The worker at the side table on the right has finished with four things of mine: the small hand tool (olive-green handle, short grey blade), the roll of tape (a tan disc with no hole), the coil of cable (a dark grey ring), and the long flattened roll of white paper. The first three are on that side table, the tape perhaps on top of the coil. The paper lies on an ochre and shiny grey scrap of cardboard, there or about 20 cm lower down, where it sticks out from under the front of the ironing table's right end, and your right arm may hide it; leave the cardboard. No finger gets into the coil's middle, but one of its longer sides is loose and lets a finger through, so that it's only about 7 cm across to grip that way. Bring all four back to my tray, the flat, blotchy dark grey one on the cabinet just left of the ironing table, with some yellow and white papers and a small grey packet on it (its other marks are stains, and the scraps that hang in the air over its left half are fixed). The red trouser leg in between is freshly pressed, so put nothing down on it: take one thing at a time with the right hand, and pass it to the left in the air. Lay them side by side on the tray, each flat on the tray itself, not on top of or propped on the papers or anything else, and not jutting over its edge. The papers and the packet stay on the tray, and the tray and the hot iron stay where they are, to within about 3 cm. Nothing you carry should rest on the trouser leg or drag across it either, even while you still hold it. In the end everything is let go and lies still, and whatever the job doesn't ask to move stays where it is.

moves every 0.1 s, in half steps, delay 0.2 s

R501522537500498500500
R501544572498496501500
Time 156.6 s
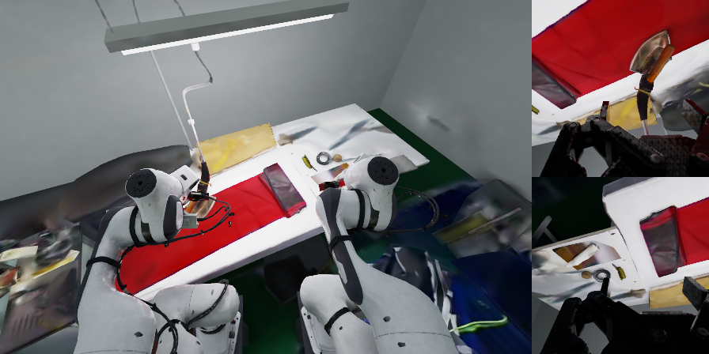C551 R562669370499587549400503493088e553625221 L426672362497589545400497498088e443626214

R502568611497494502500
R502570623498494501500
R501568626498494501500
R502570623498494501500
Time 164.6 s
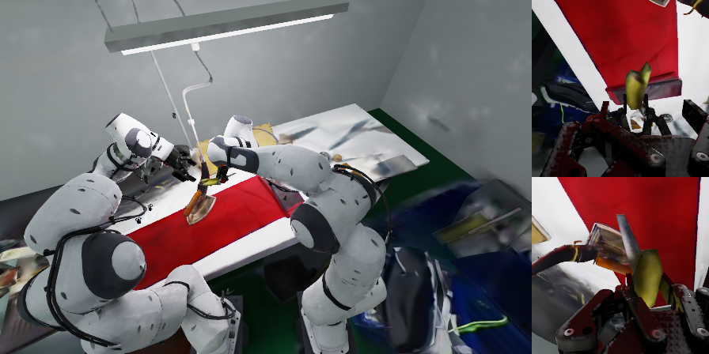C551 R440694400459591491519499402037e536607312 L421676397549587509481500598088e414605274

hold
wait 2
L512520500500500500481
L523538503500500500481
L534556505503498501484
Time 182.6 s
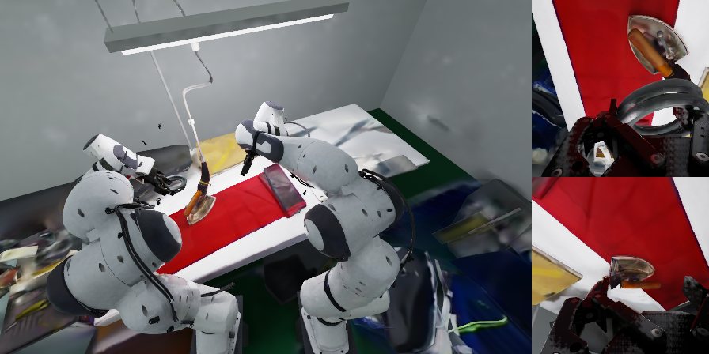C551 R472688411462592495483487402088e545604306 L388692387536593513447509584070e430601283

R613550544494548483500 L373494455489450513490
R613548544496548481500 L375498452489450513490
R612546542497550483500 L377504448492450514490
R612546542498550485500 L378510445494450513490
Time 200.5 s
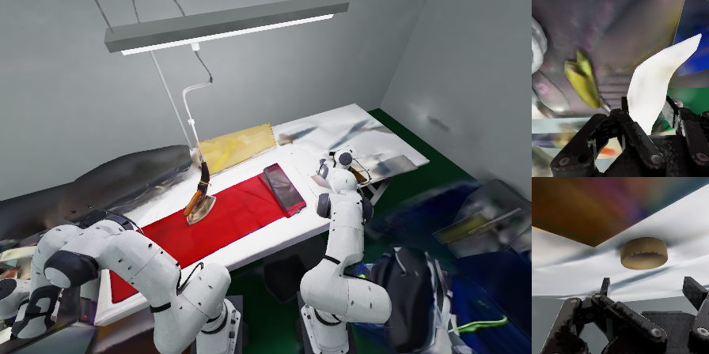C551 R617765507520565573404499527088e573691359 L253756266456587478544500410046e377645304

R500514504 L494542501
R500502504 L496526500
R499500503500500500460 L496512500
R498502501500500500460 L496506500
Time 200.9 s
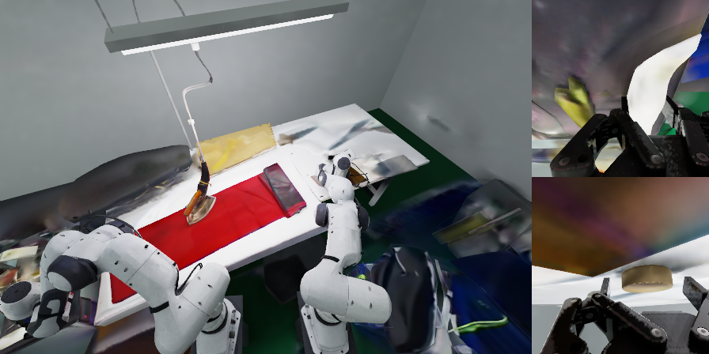C551 R618771507520565574404499527088e573703357 L252767266456587478544500410046e373652304

R498502501502500499460 L498504501500500500515
R498500501502500499460 L498504501500500500515
R500500500500500500460 L498504501500500500515
R500500500500500500460 L498502501500500500509
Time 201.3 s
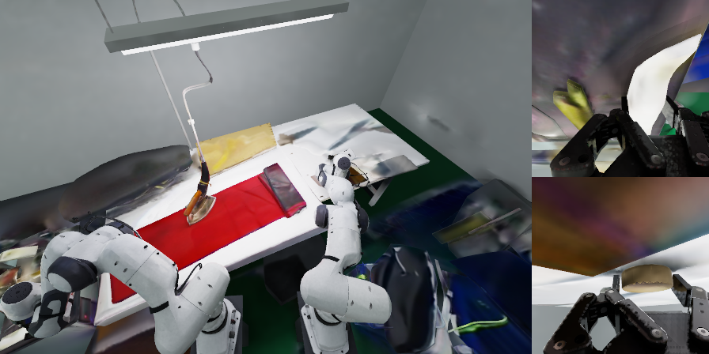C551 R618771508520565574404499527063e573705356 L252768266456587478544500410049e373652304

R500500500499500498460
R500500500500500500460
hold
hold
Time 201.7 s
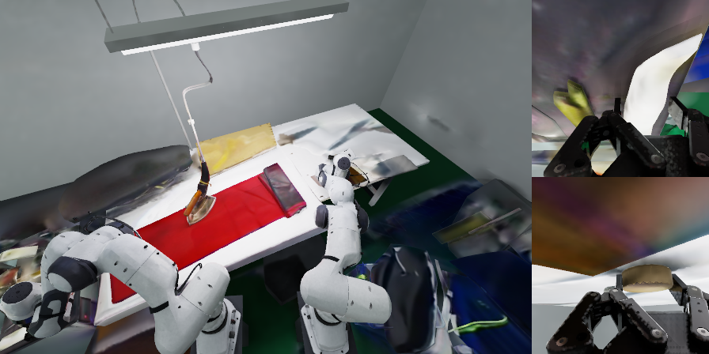C551 R618771508520565574404500527060e573705356 L252768266456587478544500410061e373653304

hold
hold
R500472500 L500470500
R500444500 L500438500
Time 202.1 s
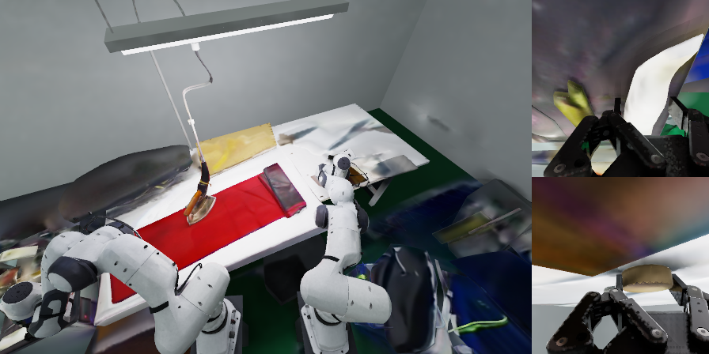C551 R618771508520565574404499527060e573703356 L252768266456587478544500410061e373652304

R496402498 L525396511
R492384495 L550378521
R470390478496498505490 L569376533
R449402465493494511490 L574384537501498497500
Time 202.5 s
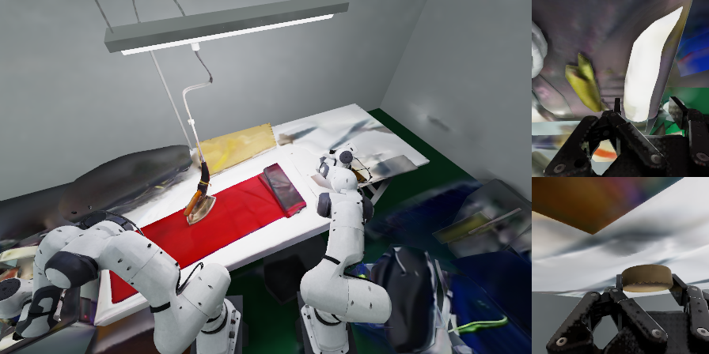C551 R617756508520564574404499526060e573684359 L253753267455587479544500410061e379643305

R415430448491490520490 L578400551505498492527
R406452437488488523490 L582408567510498485527
R397470434488488523490 L582424586514498480524
R396470436491488524490 L581436596516496476514
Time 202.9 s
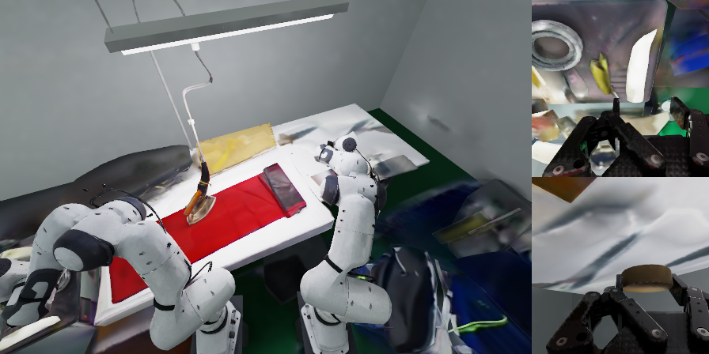C551 R604737502509570571403490521060e572655355 L267729278458589481544502410069e397624309

R395468437492486526490 L580450601518496475505
R398468435490486527490 L578452602518498475500
R400468434489486525490 L578450602518498475500
R396468436491486524490 L579450604517498474500e534470456
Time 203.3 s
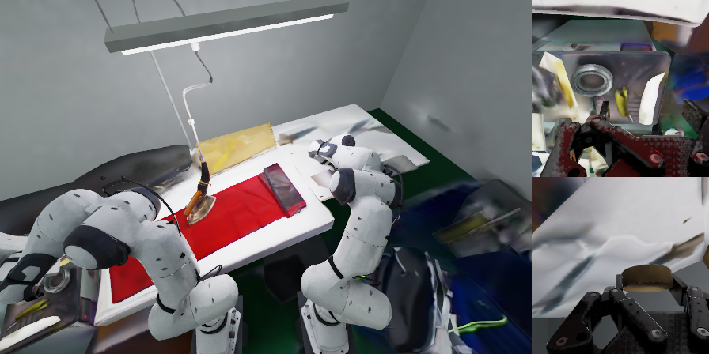C551 R580730489489574566404474513060e575637346 L284716299474596492547505412088e412613307

R395468437492488526490 L577452605517498474500e525476459
R399468437492488526490 L576452603518496473500
R399466437492488526490 L581456603518496473500
R397466438493488527490 L583456606518498473500
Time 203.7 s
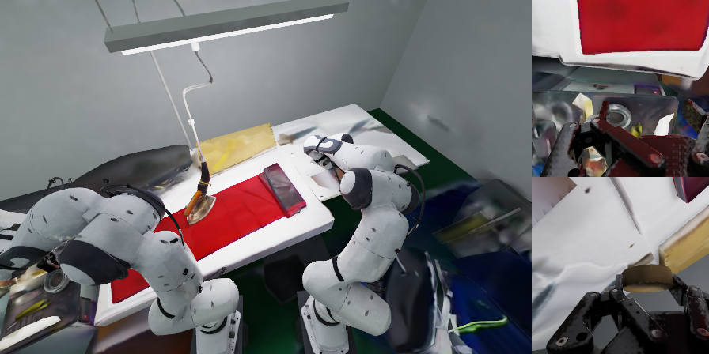C551 R557723476468574559410457506060e578627337 L300705322493600505550508414088e418607299

R397468438495488526490 L587458602519498474500
R398468440495488526490 L591458597520498471500
R397468438494488525490 L597462595520498471500
R398466440495488526490 L599464594518498473500
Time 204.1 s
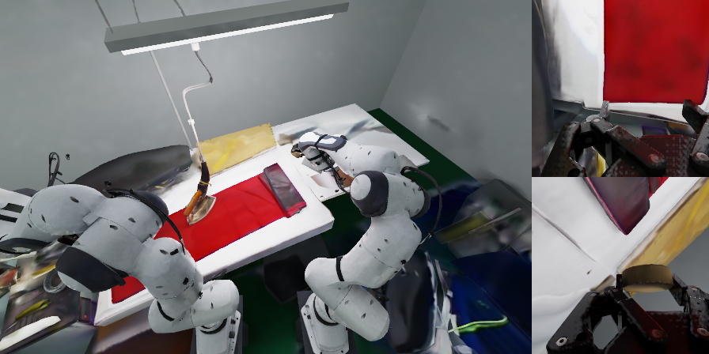C551 R533716464449569551420440500060e580622330 L318696344513597519553509416088e421605296

R400466439495488526490 L606468590518498473500
R399466442496488528490 L611472583520498471500
R398466443496488528490 L614476576520496471500
R398468443496488528490 L619480573519496470500
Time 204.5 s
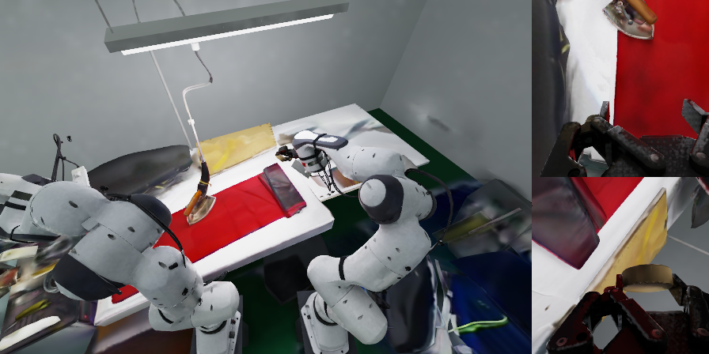C551 R510708451432559543433426496060e583620326 L339688364532589532556509418088e424604291

R399468442496490528490 L625484567519498470500
R399468444496490528490 L624488563518498473500
R399468444498490527490 L627492556518498473500
R399468444498490527490 L633494553518498473500
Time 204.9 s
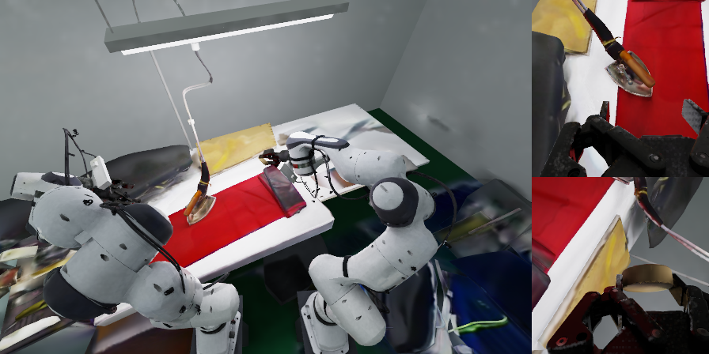C551 R487701438417544534451413492060e589623326 L365684379549575543560507420088e427602284

R397468445496492528490 L631498547518498473500
R395472446496492528490 L633498546517498474500
R403474451498492524490 L633498546517498474500
R412476455497494523490 L631498547517498474500
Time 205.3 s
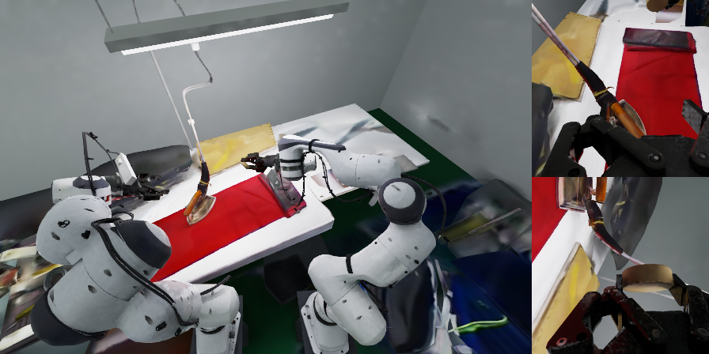C551 R464693426407527525470405491060e594634333 L392682389563558552561504421088e428601274

R423476462498496520490e505592551 L625500544518498475500
R432480469498496520490e497594549 L614500538516498476500
R465494484497498511490 L586498530512498481500e510498508
R494502501 L566498523509498488500e512498512
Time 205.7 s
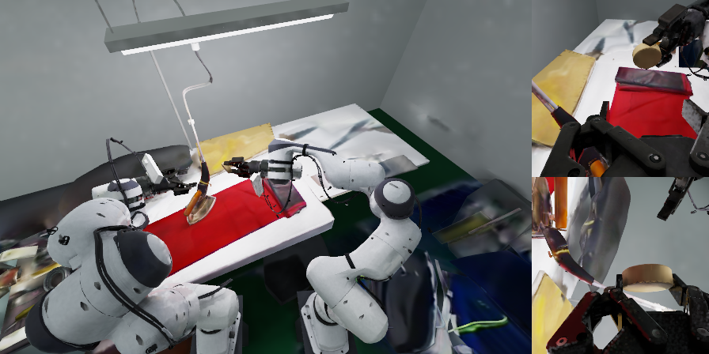C551 R446687416403511520487401491060e596650343 L419682399572538558562501422088e429601271

R508498505 L528498511506498494500
L511502503
R500506496 L496500498
R500506500
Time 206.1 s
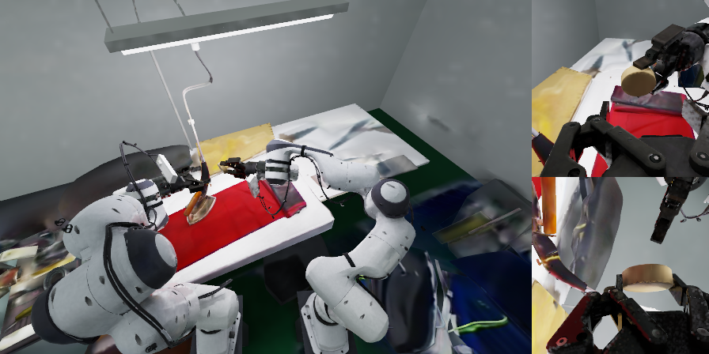C551 R443686415402508519490401491060e595655346 L431682403574530560563500422088e431600272

hold
hold
hold
hold
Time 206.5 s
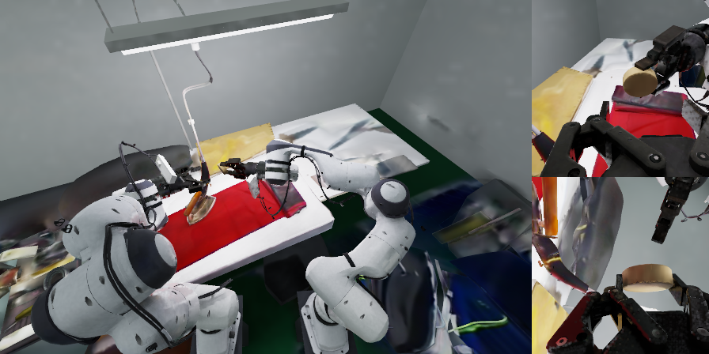C551 R443687415402508519490401492060e595656346 L430682402574529560563500423088e431600273

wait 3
L517506513
L536512525
L552520539
L554522542
L543518537
L536516532
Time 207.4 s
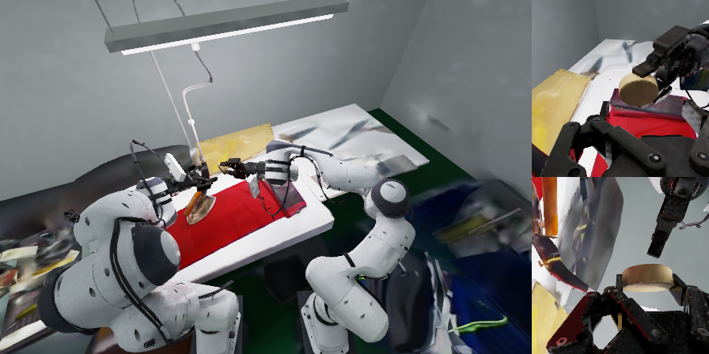C551 R443687415402508519490401492060e595656346 L439684407574529560563500422088e432600276

L525512527
L523510523
L512506516
L504504507
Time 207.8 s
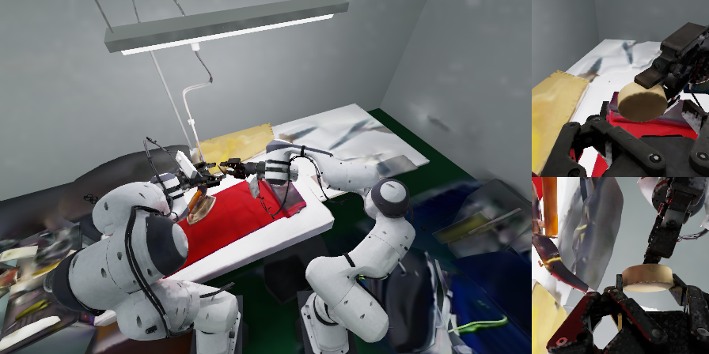C551 R443687415402508519490401492060e595656346 L446687413574529560563500422088e434600282

L499502503500500500460
L499502503500500500460
L499502503500500500460
L499502503498500501460
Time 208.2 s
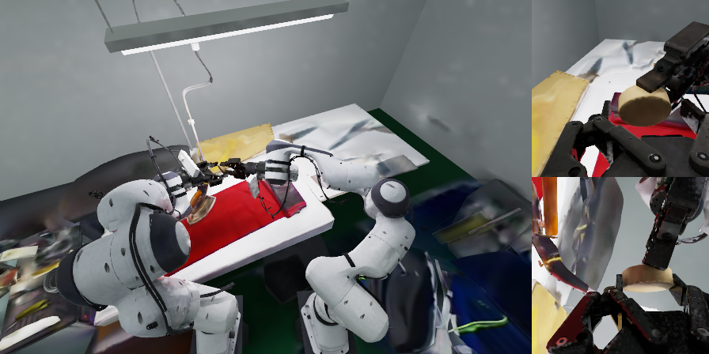C551 R443687415402508519490401492060e595656346 L447687415574529561563500423079e434600283

L501502502498500501460
L504502500499502498460
L504502500499502498460
L504500500500502500460
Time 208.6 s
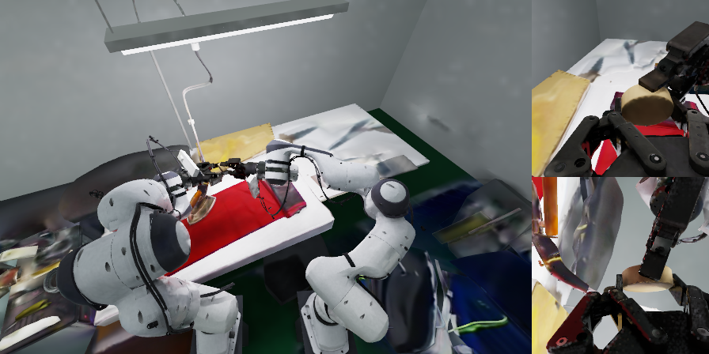C551 R443687415402508519490401492060e595656346 L447687415574529561564500423060e434600283

hold
hold
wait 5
R499500498500500500529
R501498497500500500529
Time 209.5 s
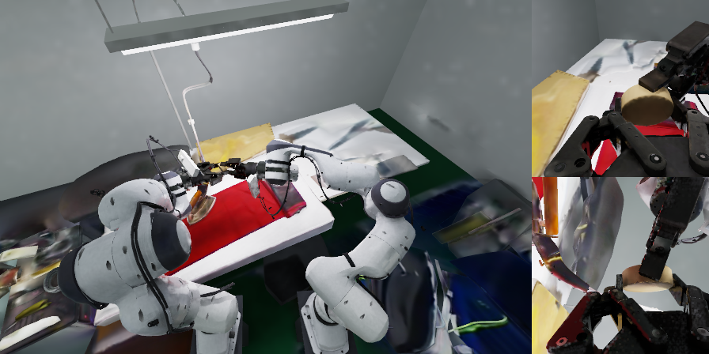C551 R443687415402508519490401492060e595656346 L447688415574529560563500423060e434600284

R501498497500500500529
R505502501500500500522 L494500501
R535502495499500498513 L466498483
R559498490 L449498463
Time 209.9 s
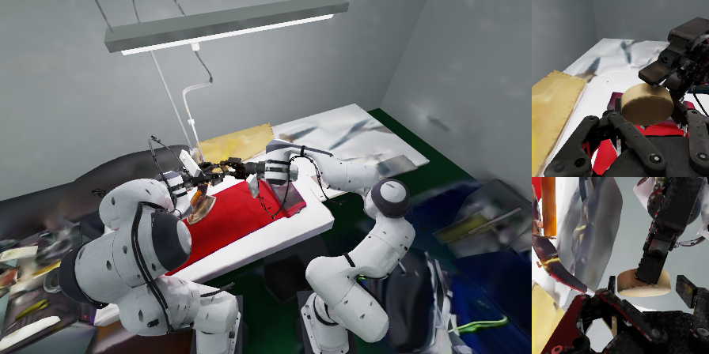C551 R443686414402508519490401491080e596655345 L448688415575530560562500422060e434600283

R604492482 L415498437499500503490
R625488478 L396498428498500508490
R634490487 L380496437496502521490
R631490496 L377496448496504528490
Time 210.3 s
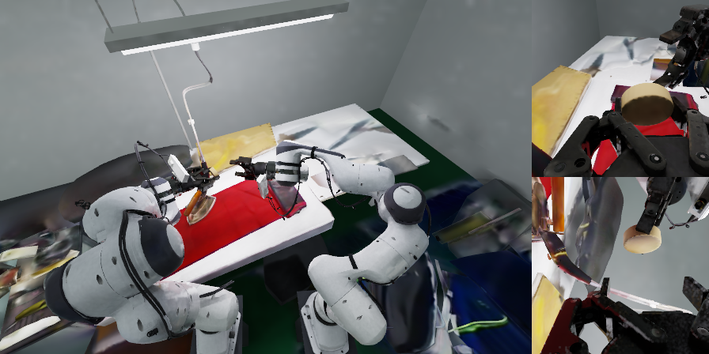C551 R457685413402508519490401492088e604649336 L435688406573531561564501423060e432600278

R613494505 L376496458494504532490
R603496504 L375500456494504532490
R575500501 L375500456493504530490
R558500500 L374500457493506530490
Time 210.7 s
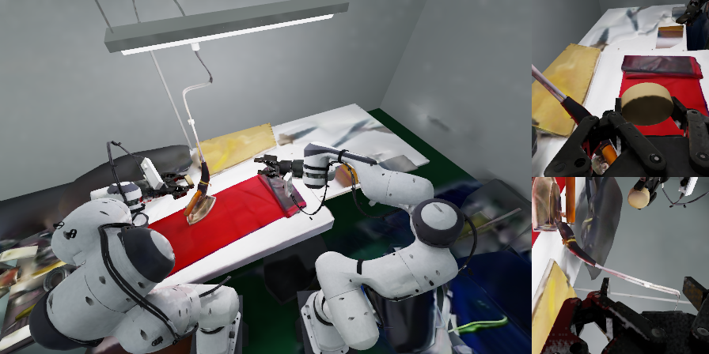C551 R483683413402508519490401491088e614639316 L408687395566548558561512422060e430600272

R525504499 L373500455492508533490
R507504500 L373500455492506533490
R498504501 L375502452491506531490
R501504502 L376508446491508531490
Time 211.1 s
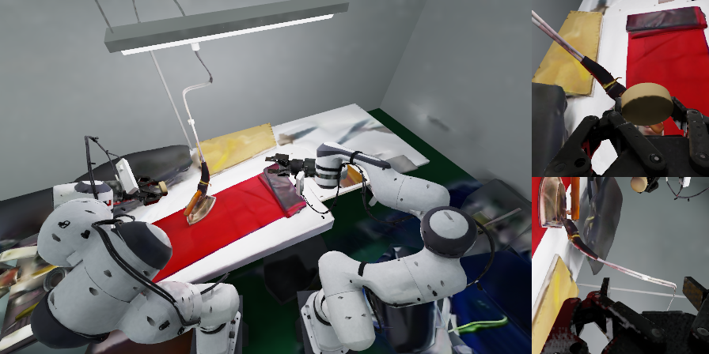C551 R493682414402508519490401491088e616636309 L381687386554565554554522419060e429601275

R503506501 L378510441491510531490
R503506501 L381512439491508531490
L386518431489508532490
L387520428489510532490
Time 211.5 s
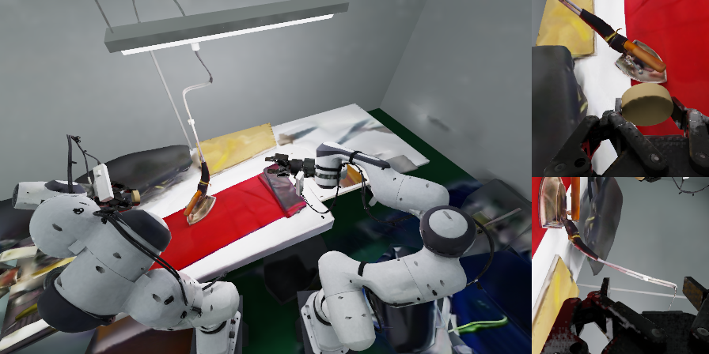C551 R493682414402508519490401492088e615636309 L355689374539580547543529415060e427601281

L391524423489510532490
L391528421487510533490
L401534417486510532490
L403536413486510532490
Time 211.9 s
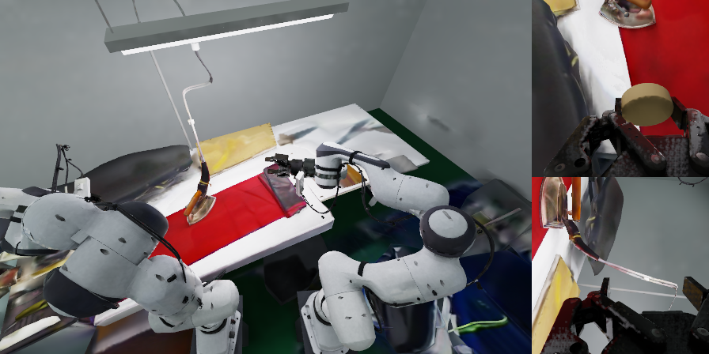C551 R493682414402509519490401492088e615636309 L331693358521590538530531410060e424603287

L406540407488510531490
L411542407487510529490
L418546402484510528490
L418548402484510531490
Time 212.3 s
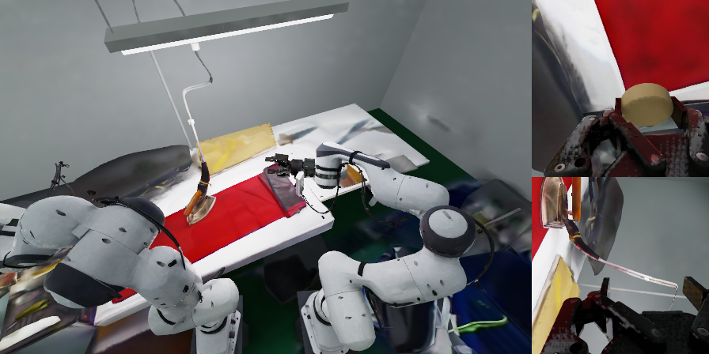C551 R493682414402509519490401492088e615636309 L311701339502596528516527405060e421604291

L422548402485510530490
L422550398486510527490
L422548402483510526490
L422550405483510526490e452528522
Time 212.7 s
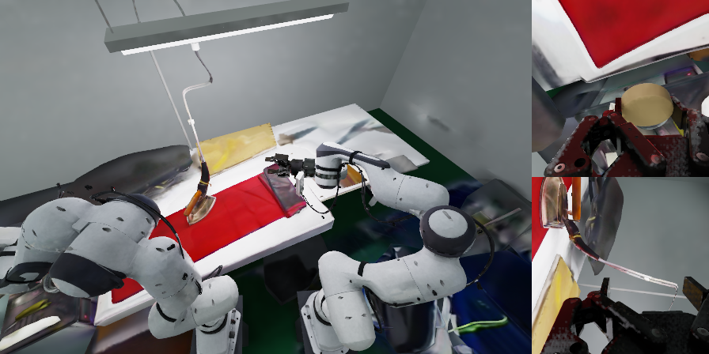C551 R493682414402509519490401492088e615636309 L294711317482597517504518402060e417607295

L423560411485510525490e440534517
L421568412487510524490
L428592438488506519490
L434610465492504514490
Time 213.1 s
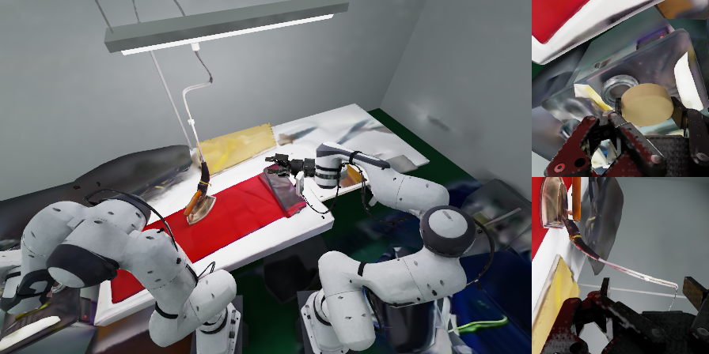C551 R493683414402509519490401492088e615636309 L278722296465594508494506400060e406613300

L448612487497502507490
L457602498
L471572506
L476554503
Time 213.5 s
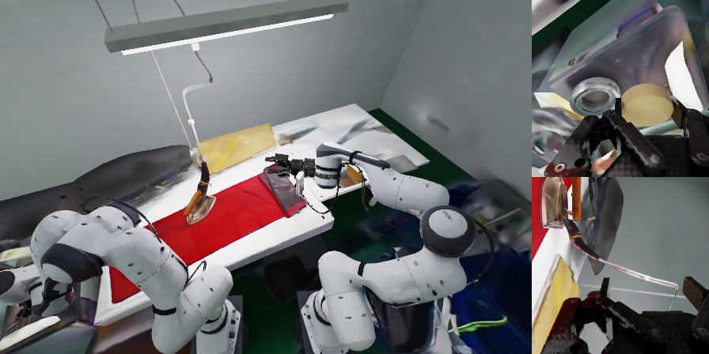C551 R493683414402509519490401492088e615636309 L267745289459591504492500400060e390627304

L487524498
L493506500
hold
hold
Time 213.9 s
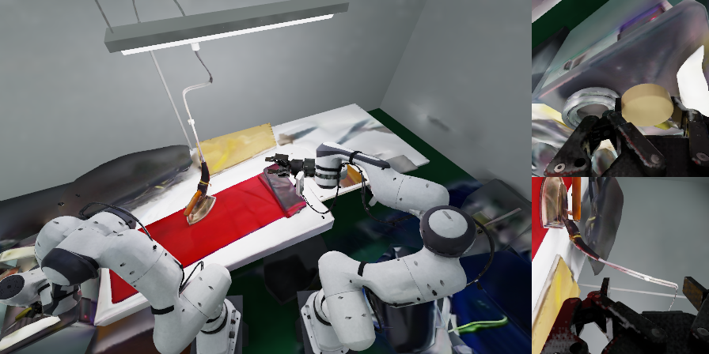C551 R493683414402509519490401492088e615636309 L264754290459591504492501400060e384634305

hold
hold
L501522497
L502544499
L499562498
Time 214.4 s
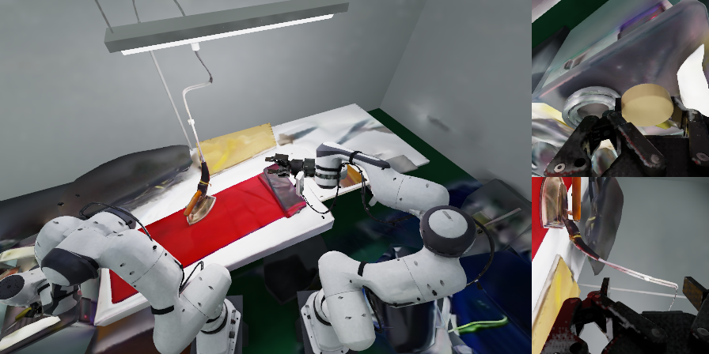C551 R493683414402509519490401492088e615636309 L264755290459591504492501400060e383635304

L494560501
L494542501
L495528499
L496512500
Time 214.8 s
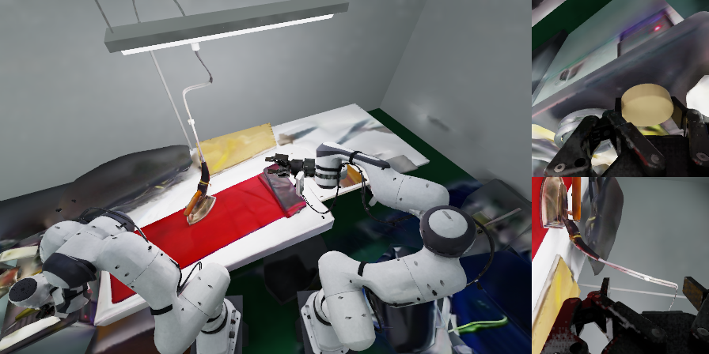C551 R493683414402509519490401492088e615636309 L264766290459591504492500400060e380640304

L496506500
L497502499498502501515
L497502499498500501515
L498504501500500500515
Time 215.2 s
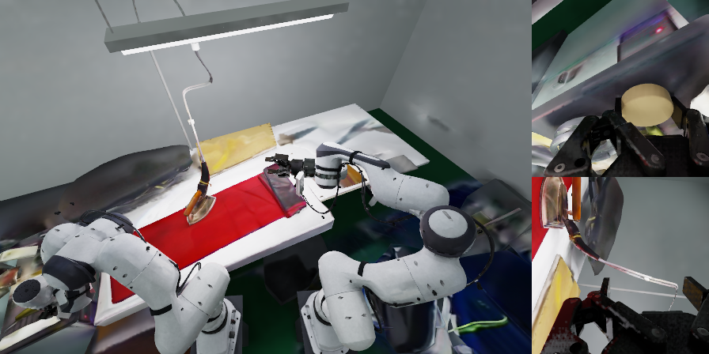C551 R493683414402509519490401492088e615636309 L264768290459591504491500400060e378642304

L498504501500500500508
hold
hold
hold
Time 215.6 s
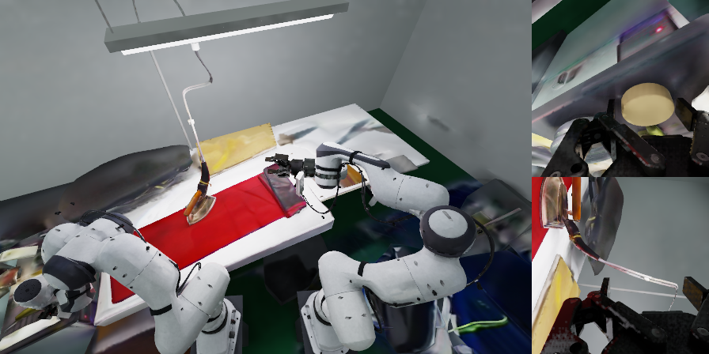C551 R493683414402509519490401492088e615636309 L264769290458591504491500400074e378642304

hold
L500472500
L500442500
L502396503502500499513
L504376507501500497513
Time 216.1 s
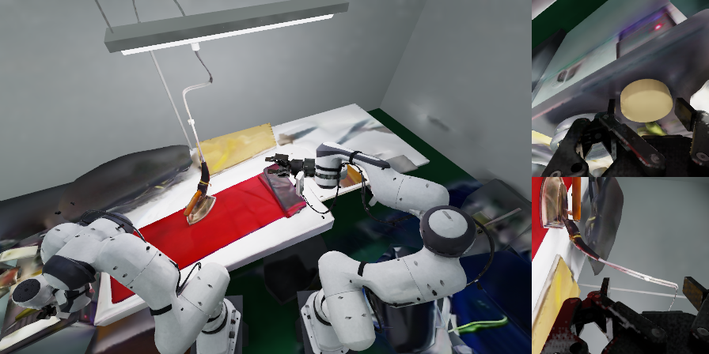C551 R493683414402509519490401492088e615636309 L263766290458590504491500400074e379641304

L502368511499500498511
L500372512
L499384510
L500392507
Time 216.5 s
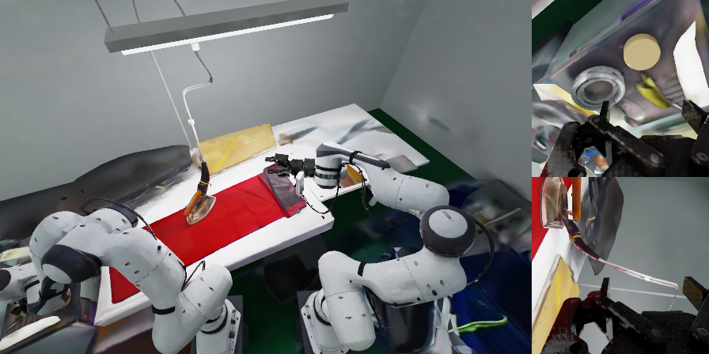C551 R493683414402509519490401492088e615636309 L261739292457590505490500400087e389628304

L500420504
L503442505
L503478501
L504494500
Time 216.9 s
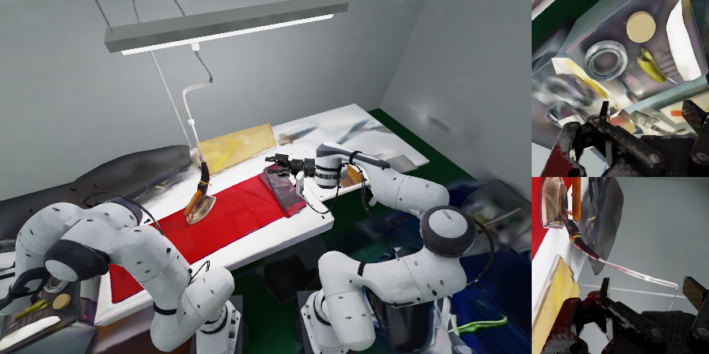C551 R493683414402509519490401492088e615636309 L260719294457590504490500400087e397621304

L503504498
hold
hold
hold
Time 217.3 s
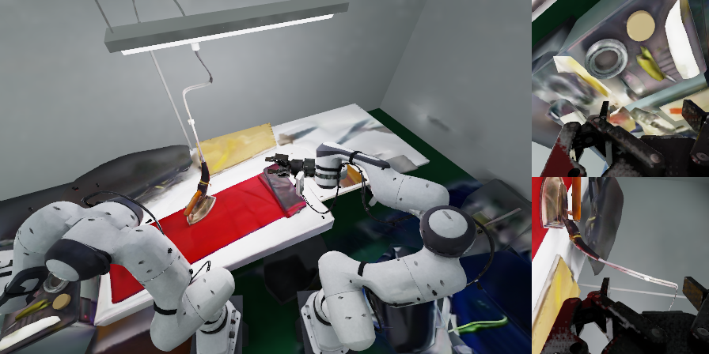C551 R493683414402509519490401492088e615636309 L261717294458591504491500400087e398620304

hold
hold
hold
hold
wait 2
